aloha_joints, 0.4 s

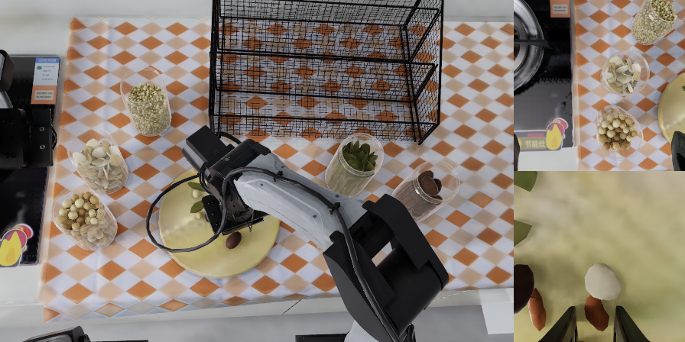R joints 41 103 67 -53 0 21, 237 -24 36, 0 0 -100, 34 -94 0, 26. L joints 12 77 97 -84 6 10, 275 270 298, 44 -2 -90, 0 -100 2, 98. Camera -2 6 878, 37 -8 -93, -3 -100 7
[0.207, 1.350, 1.696, -1.469, 0.107, 0.178, 1.00, 0.714, 1.804, 1.167, -0.929, -0.005, 0.364, 0.27]

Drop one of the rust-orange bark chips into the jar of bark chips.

[0.207, 1.350, 1.696, -1.469, 0.107, 0.178, 1.00, 0.716, 1.835, 1.178, -0.930, -0.002, 0.366, 0.08]
